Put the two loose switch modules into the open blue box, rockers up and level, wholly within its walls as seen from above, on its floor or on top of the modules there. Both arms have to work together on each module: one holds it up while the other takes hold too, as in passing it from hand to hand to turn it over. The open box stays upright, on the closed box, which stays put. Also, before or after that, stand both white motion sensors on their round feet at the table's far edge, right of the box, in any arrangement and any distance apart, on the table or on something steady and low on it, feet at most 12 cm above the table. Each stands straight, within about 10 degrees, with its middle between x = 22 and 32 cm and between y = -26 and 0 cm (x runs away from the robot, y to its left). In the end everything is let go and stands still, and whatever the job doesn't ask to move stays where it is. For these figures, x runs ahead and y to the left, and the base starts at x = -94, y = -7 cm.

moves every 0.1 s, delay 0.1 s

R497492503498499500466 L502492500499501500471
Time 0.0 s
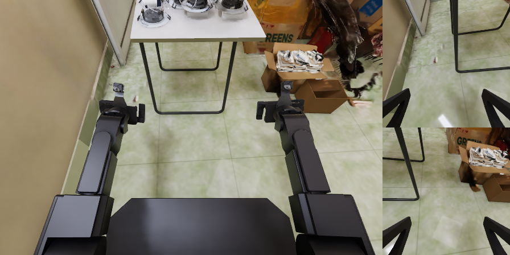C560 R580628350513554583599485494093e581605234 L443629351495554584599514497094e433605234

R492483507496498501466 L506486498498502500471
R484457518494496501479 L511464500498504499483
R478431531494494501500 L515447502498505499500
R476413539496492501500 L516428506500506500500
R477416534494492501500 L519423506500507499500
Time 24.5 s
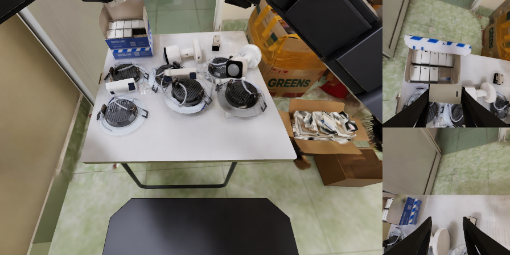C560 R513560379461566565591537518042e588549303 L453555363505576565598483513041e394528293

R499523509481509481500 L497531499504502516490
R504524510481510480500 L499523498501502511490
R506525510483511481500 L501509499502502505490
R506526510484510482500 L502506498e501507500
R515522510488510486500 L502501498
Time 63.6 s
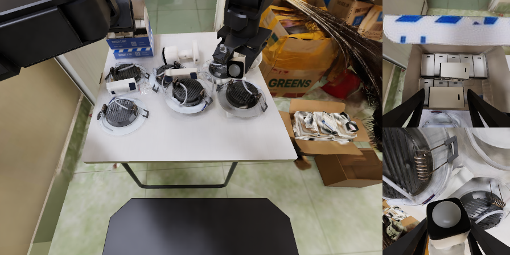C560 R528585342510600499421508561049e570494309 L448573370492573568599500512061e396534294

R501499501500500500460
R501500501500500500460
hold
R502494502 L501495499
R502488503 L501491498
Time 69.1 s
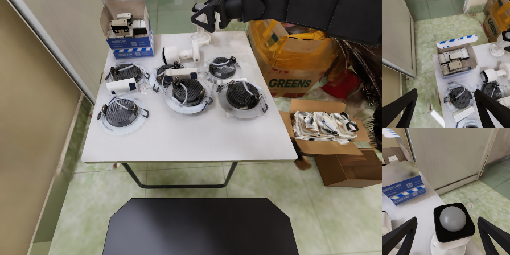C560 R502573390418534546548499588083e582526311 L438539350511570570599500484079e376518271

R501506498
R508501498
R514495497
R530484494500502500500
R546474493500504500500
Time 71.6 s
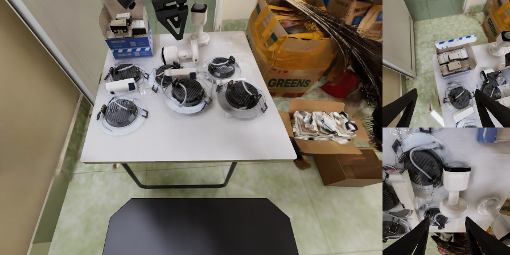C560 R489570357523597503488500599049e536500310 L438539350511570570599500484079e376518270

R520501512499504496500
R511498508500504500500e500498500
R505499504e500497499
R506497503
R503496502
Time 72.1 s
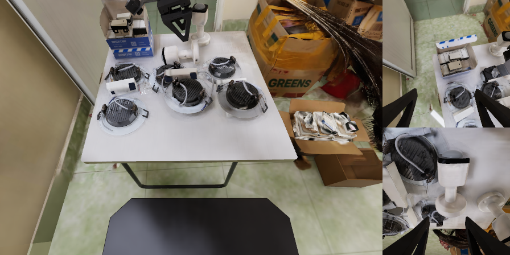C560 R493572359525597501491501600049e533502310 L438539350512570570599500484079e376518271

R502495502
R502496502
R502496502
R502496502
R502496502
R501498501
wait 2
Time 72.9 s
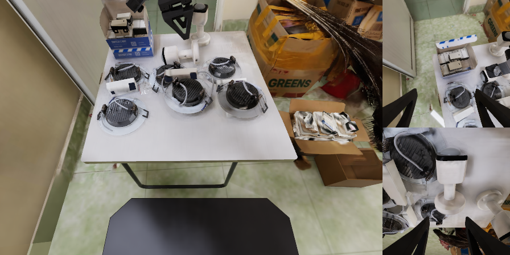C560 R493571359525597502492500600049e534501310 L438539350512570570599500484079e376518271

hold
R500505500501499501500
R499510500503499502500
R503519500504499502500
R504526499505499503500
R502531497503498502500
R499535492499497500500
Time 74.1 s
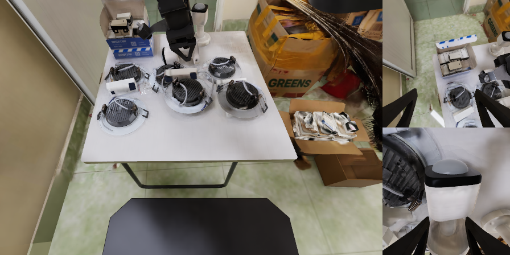C560 R494588361519598510490491599049e539509313 L438539350512570570599500484079e376518271

R499507499
R499507498
R499507498
R499507498
R499507498
R499506498
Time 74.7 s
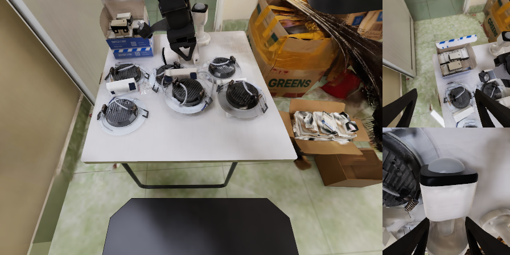C560 R494589361519598510490492599049e539510313 L438539350512570570599500484079e376518271

R499503499
hold
hold
hold
hold
R499501499500500500460
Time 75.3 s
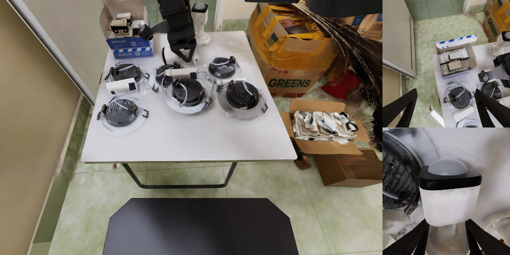C560 R494589361519598510491492599042e539511313 L438539350512570570599500484079e376518271

R500501500501500500460
R500501500500500500464
R499500498500500500479
R499500498500500500479
R500500499500500500479
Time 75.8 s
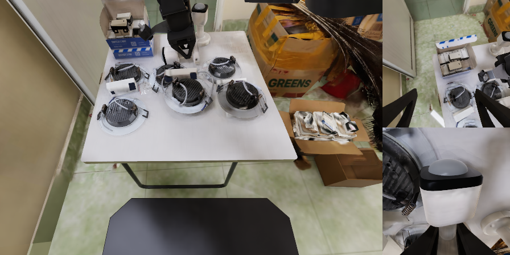C560 R494589362519598511491491599022e539510313 L438539350512570570599500484079e376518271

R499494498
R499487499
R503470502501500501490
R508455507502502503490
R521452513506506511490
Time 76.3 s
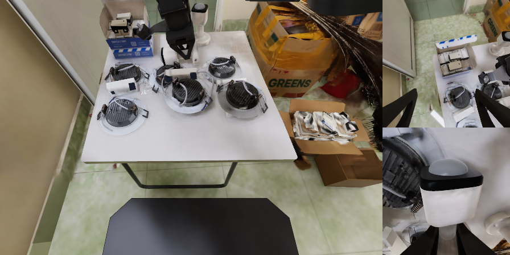C560 R494584359517598508491494599022e545508313 L438539350512570570599500484079e376518270

R532461516508509519490
R537476508506508523490
R528482503507507526490
R519482498508505527490
R517482495508505527490
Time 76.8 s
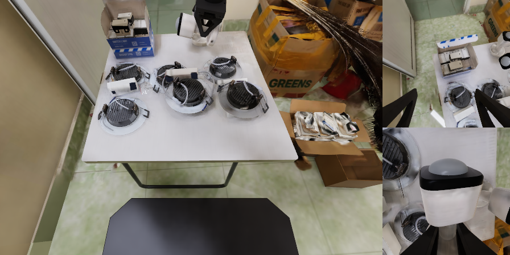C560 R507571366473593523516480597022e577504309 L438539350512570570599500484079e376518271

R519485496508506527490
R521490496507506527490
R521498498506506527490e554535480
R521500502506506527490e547539480
R521507510505507528490
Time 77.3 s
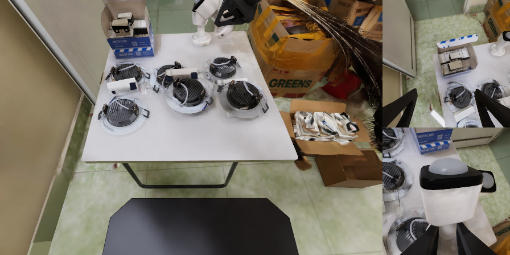C560 R516568367439569538535480592022e599513302 L438539350512570570599500484079e376518271

R523512518506508526490
R514513523506507527490
R509514527506507527490
R516513531506508526490
R523512533506509525490
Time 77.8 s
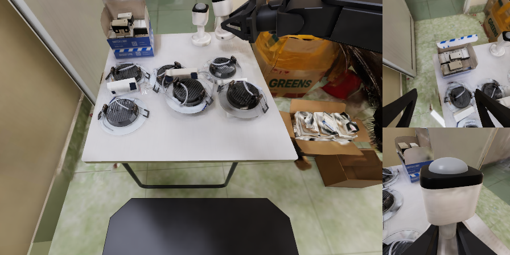C560 R521573375417526550550492586022e606532297 L438539350512570570599500484079e376518271

R513513530504507519490e486535503
R500514525503505514490e479531508
R502509519503504509490
R513508514502504501490
R518501512501504500490
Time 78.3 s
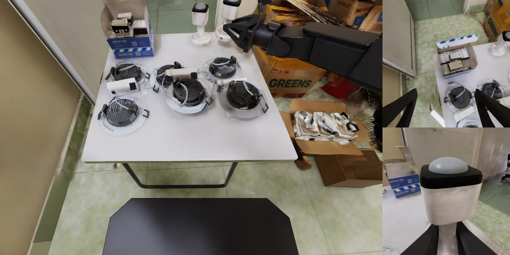C560 R523579384417505556556499583022e602544298 L438539350511570570599500484079e376518270

R513499508
R508498505
R506498504
R507498504
R506497504
R506499504
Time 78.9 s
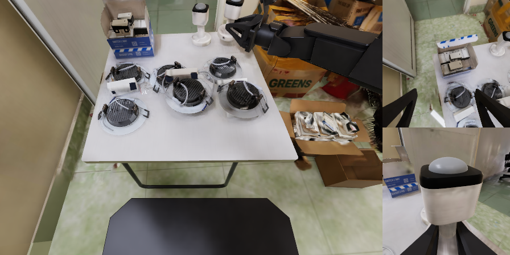C560 R525579385418505557557499582022e602544299 L438539350512570570599500484079e376518271

R505499502
R504499502
R501499501
hold
R499498500
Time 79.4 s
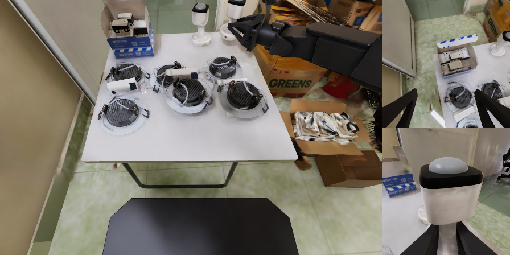C560 R527579386419505558558499581022e602544298 L438539350512570570599500484079e376518271

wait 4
R499503499500500499490
R499507499499500498490
R499512498
R499517497498499498490
R499521498498500498490
R499522498
R497517497
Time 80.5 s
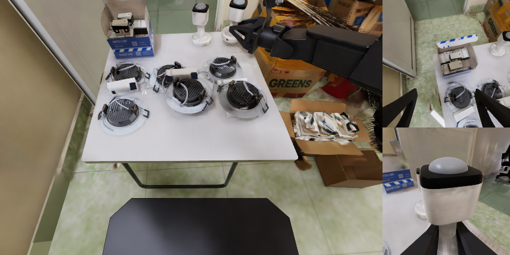C560 R529583386419506559559498581022e602545298 L438539350512570570599500484079e376518271

R495513498
R493508498499498499537
R493507498499499499537
R494506498499499499532
R493506497499499500512
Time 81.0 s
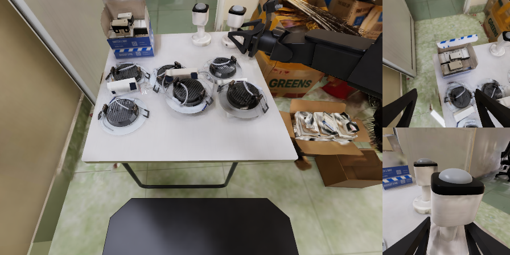C560 R530584386420507559559498580056e601546298 L438539350512570570599500484079e376518271

R493506497
R493506497
R494506497
R496505497
R505503496
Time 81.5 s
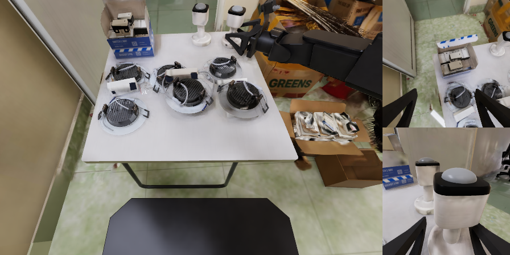C560 R528586385419507558559499581057e602546298 L438539350512570570599500484079e376518270

R511501495
R529498490500502498500
R546496485500503498500
R551487480500503498500
R542479479e539491469
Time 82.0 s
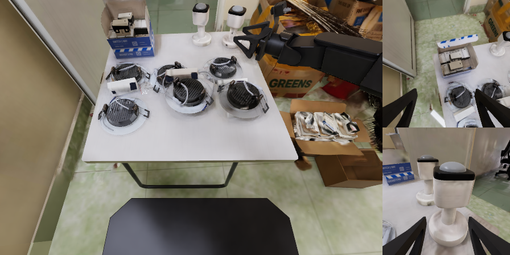C560 R541585381421510561561497579057e609544293 L438539350512570570599500484079e376518271

R523464477e534489471
R518454479502499503500
R504461483502497503500
R491469488502496503500
R487476496502496502500
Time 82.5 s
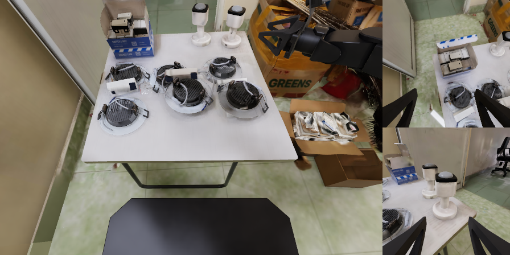C560 R549576372421511560560500580057e621540283 L438539350512570570599500484079e376518271

R490480498503497501500
R496484502503499501500
R496486501
R496487501
R497487501
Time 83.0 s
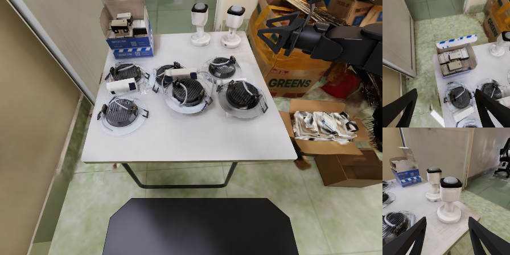C560 R547573372420510558559500581057e622539283 L438539350512570570599500484079e376518270

R497489501
R498493500
R499498500
hold
hold
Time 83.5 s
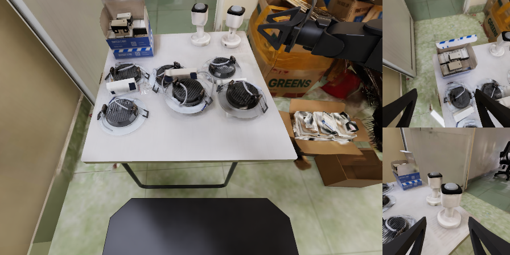C560 R546571372419509558558499581057e622539283 L438539350512570570599500484079e376518270

hold
hold
hold
hold
hold
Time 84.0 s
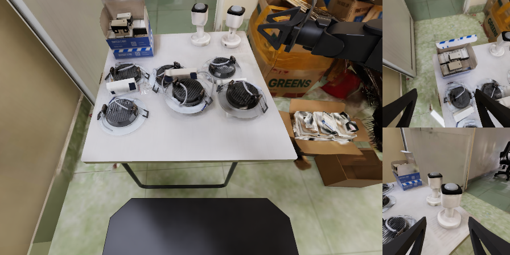C560 R546571372419509558558499581057e622539283 L438539350512570570599500484079e376518270

hold
hold
hold
hold
hold
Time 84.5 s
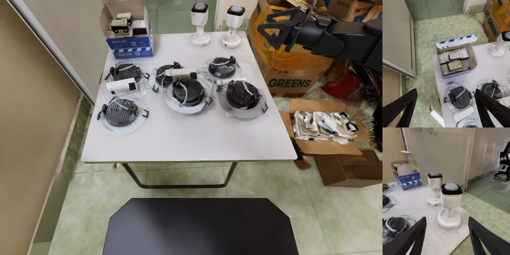C560 R546571372419509558558499581057e622539283 L438539350512570570599500484079e376518270

done
